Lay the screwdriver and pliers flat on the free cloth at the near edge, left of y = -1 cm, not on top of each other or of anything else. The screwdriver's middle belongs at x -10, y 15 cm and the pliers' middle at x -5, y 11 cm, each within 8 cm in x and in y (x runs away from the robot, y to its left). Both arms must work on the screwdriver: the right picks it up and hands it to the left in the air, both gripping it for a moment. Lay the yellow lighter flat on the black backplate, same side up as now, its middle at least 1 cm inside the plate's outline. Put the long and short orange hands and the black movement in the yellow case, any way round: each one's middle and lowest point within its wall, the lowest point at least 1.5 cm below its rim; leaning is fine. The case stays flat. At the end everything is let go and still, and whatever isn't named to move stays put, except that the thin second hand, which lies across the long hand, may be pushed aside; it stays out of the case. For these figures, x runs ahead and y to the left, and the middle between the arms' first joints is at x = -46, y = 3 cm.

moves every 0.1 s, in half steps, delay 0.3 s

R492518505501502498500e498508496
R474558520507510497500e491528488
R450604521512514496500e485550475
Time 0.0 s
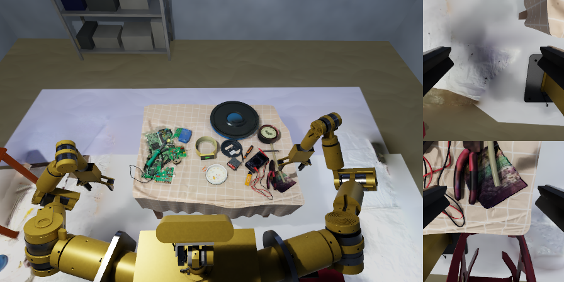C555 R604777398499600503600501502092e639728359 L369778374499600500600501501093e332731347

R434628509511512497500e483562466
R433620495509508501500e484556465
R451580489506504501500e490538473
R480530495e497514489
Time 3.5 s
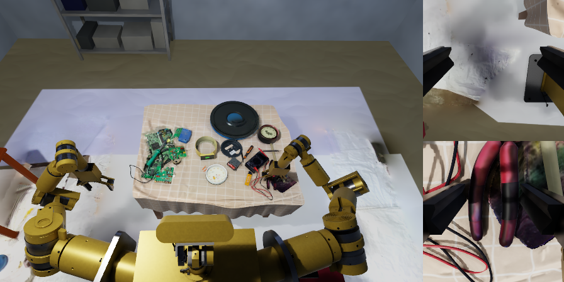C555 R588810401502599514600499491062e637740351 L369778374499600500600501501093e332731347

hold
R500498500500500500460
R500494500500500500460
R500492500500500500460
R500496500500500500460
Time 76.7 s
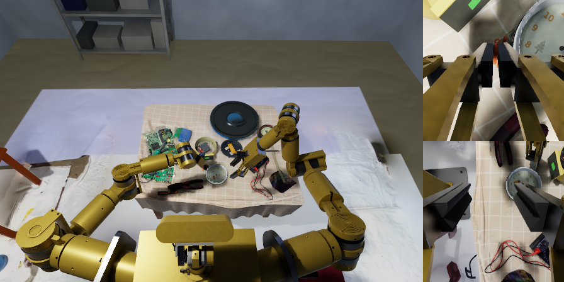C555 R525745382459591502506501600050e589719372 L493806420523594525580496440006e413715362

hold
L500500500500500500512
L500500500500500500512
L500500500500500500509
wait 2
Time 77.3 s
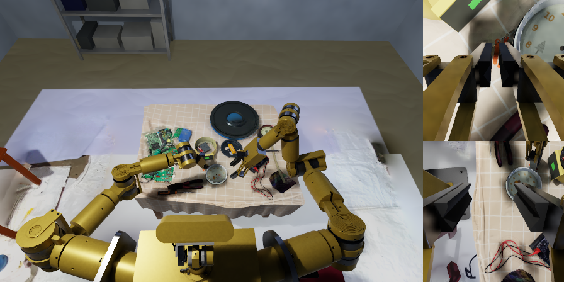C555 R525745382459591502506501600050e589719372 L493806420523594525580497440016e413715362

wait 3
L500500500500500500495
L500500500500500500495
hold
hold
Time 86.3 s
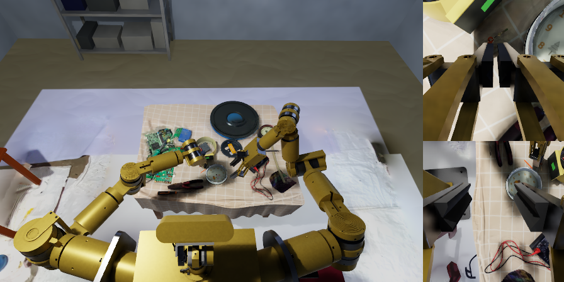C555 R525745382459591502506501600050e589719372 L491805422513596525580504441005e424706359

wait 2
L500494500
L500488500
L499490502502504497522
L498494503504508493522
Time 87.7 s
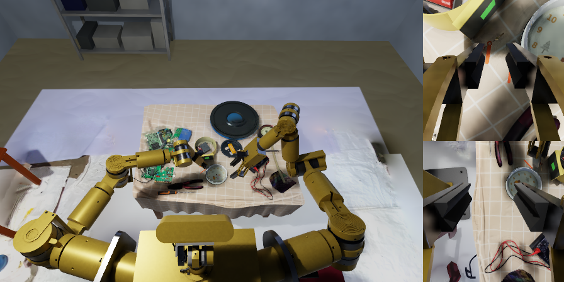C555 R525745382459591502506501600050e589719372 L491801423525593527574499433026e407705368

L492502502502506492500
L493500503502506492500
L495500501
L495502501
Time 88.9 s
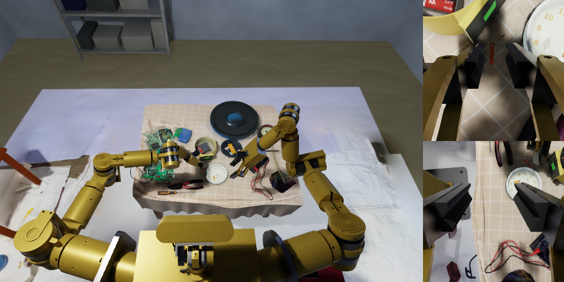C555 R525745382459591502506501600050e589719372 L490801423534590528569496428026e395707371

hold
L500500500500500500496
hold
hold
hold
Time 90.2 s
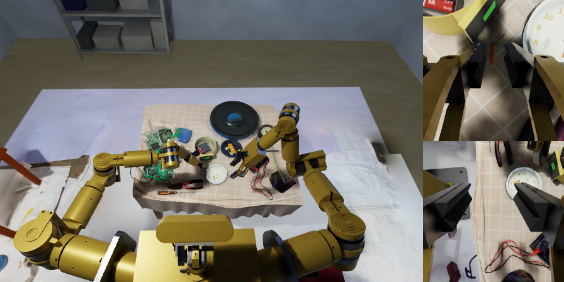C555 R525745382459591502506501600050e589719372 L490801423534590528569496428019e395707371

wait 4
L496506502e503502499
L492518505499502502500e499508497
L491522504e499510497
L497514501e498506499
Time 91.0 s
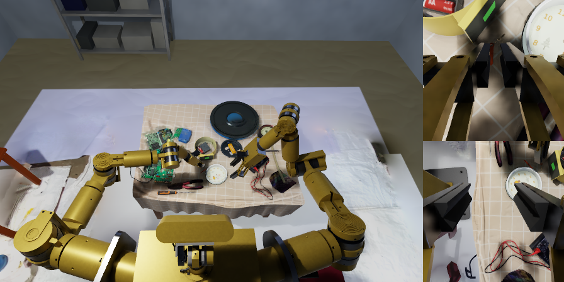C555 R525745382459591502506501600050e589719372 L490801424534589528569496428012e395707371

L500504500
hold
hold
hold
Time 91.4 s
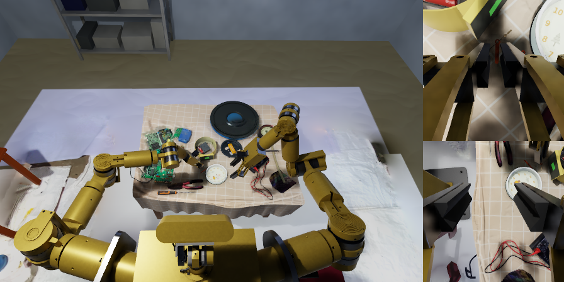C555 R525745382459591502506501600050e589719372 L488804425534590528569497427012e395708371

L499502497
L499502497501502498500
L499502497
L499504497
L501504498
L501504498
L498504499
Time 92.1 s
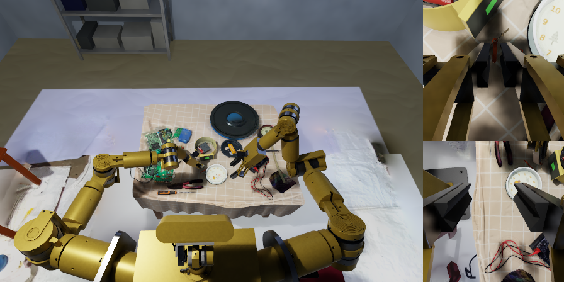C555 R525745382459591502506501600050e589719372 L489805424535590528568496427012e394709371

L498504499
L501506498
L500506500
L500504500
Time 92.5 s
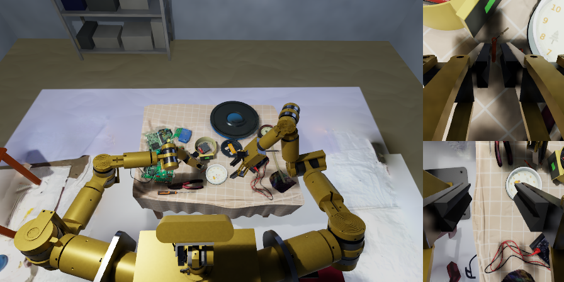C555 R525745382459591502506501600050e589719372 L489805424535590528568496427012e394709370

L500500500
L500500500
hold
hold
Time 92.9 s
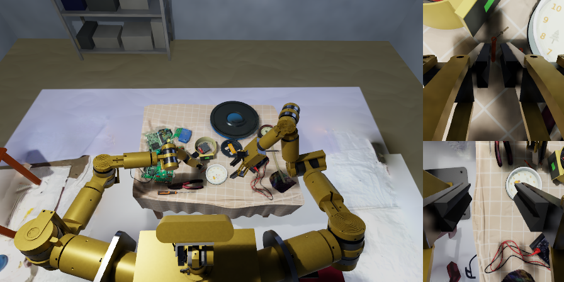C555 R525745382459591502506501600050e589719372 L489806423535589528568496427012e394709370

L500502500
L500504500
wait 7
L501502498500500500495
L501502498500500500495
hold
hold
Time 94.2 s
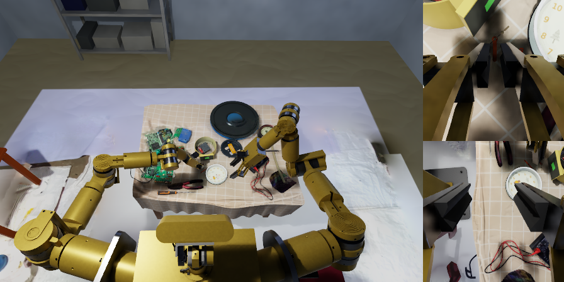C555 R525745382459591502506501600050e589719372 L489806424535590528568496427011e394709370

L500500500
hold
hold
hold
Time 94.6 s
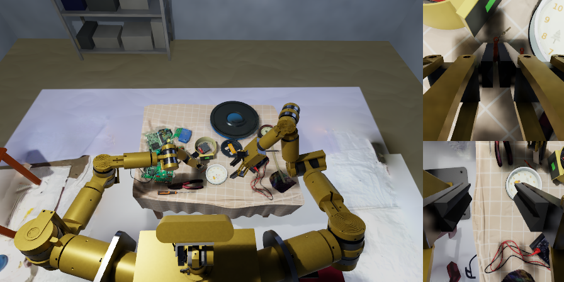C555 R525745382459591502506501600050e589719372 L489806424535589528568497427005e394709370

L498498499
L497498498
L494498494
L492498493
L491498495
L491500495
L495500497
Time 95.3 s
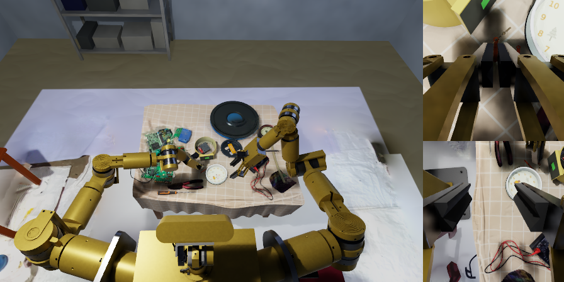C555 R525745382459591502506501600050e589719372 L488806422535590528568496427005e393709371

L495498497
L493498496
L495500497
L495498497
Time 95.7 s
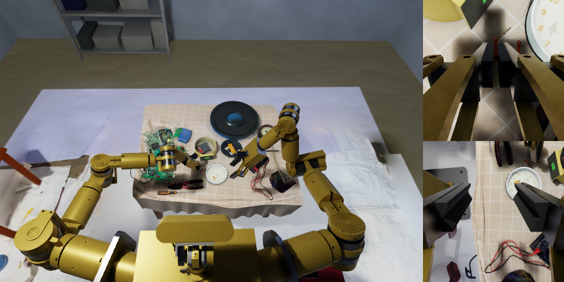C555 R525745382459591502506501600050e589719372 L487805421535590528568496427005e391709371

L495498497
L495498497
L495498497
L495498497
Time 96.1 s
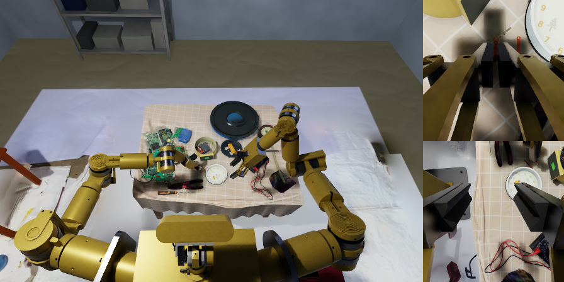C555 R525745382459591502506501600050e589719372 L486805420535590528568496427005e390709371

L497498498
hold
L498498499
L497496498
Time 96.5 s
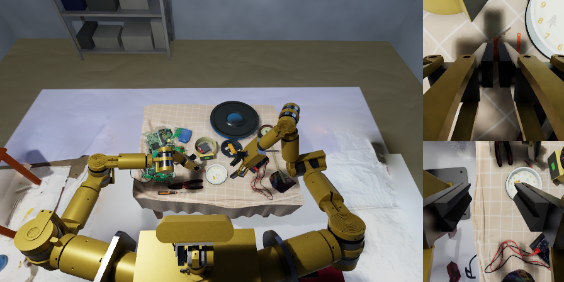C555 R525745382459591502506501600050e589719372 L485805419535590528568496427005e389709371

L495496497
L495498497
L497498498
L497498498
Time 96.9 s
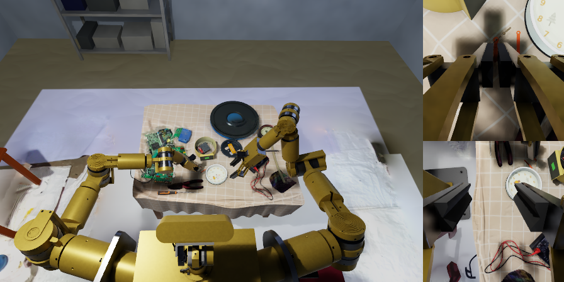C555 R525745382459591502506501600050e589719372 L485805419535590527568496427005e388709371

L497498498
hold
hold
hold
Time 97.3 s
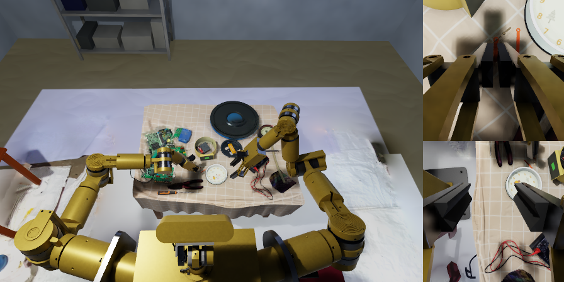C555 R525745382459591502506501600050e589719372 L484805418535590527568496427005e387709371

hold
L498500499
L498502499
L500504500
L501504498
L501504498
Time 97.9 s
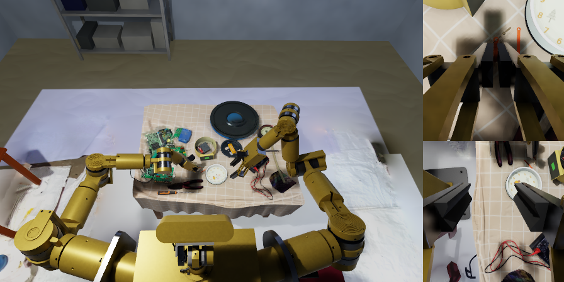C555 R525745382459591502506501600050e589719372 L484805418535590528568496427005e387709371

L500504500
L500504500498500499513
L500502500500500500513
L500502500500500500509
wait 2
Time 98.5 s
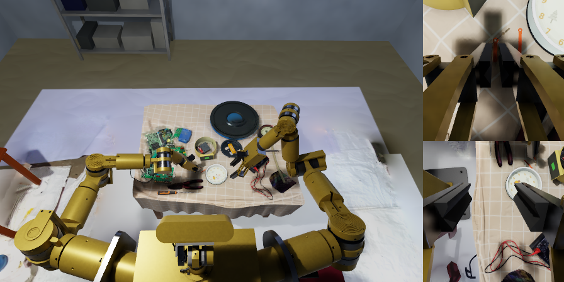C555 R525745382459591502506501600050e589719372 L484805419535590528568496427016e387710371

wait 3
L500502500
L500504500
L498504499
L500504500
L500500500
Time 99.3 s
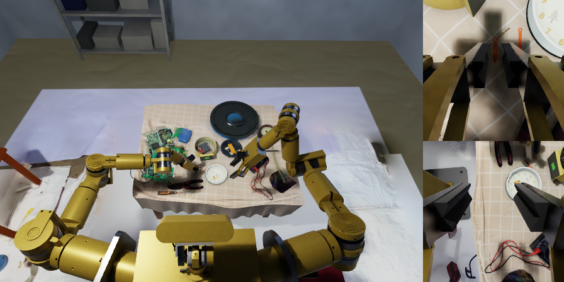C555 R525745382459591502506501600050e589719372 L484805419535590527568496427017e387710371

hold
hold
L498498499
L497496498
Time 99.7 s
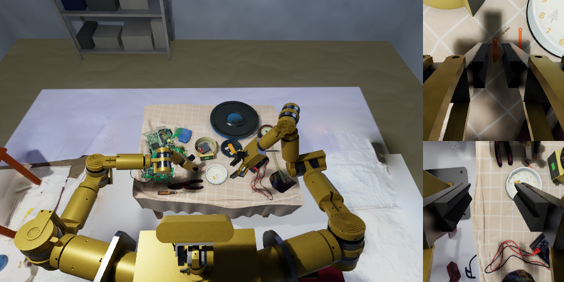C555 R525745382459591502506501600050e589719372 L484805419535590527568496427017e387710371

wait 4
L501500503
L502502504
L504502505
L503502507
L506500506
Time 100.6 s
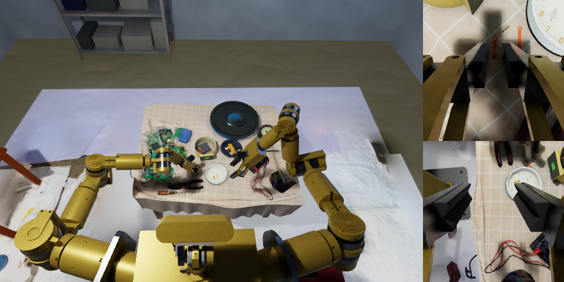C555 R525745382459591502506501600050e589719372 L483805419535590527568496427017e387710371

L509500505
L509500505
L508500507
L508500507
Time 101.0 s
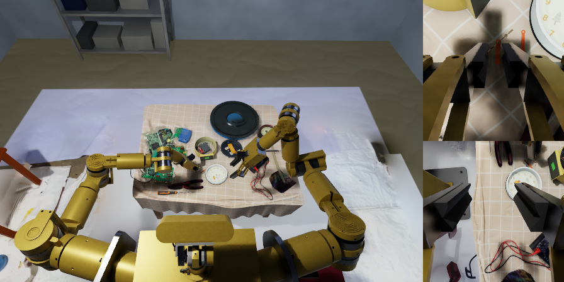C555 R525745382459591502506501600050e589719372 L484806420535590527568496427017e388710371

L508500507
L505500503
L505500503
L506500506
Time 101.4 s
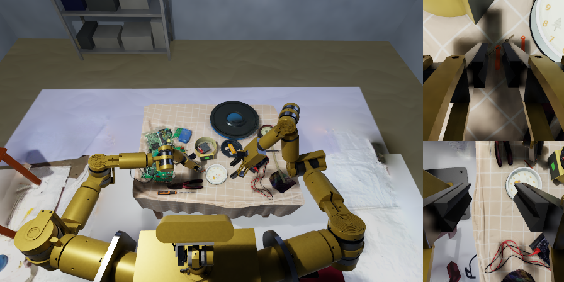C555 R525745382459591502506501600050e589719372 L486806422535590527568496427017e390710371

L505500503
L505500503
L505500503
L505500503
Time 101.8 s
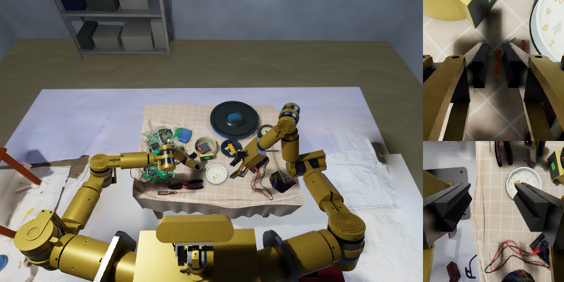C555 R525745382459591502506501600050e589719372 L487806422535590528568496427017e391710371

L505500503
L502500504
L503500502
L505498503
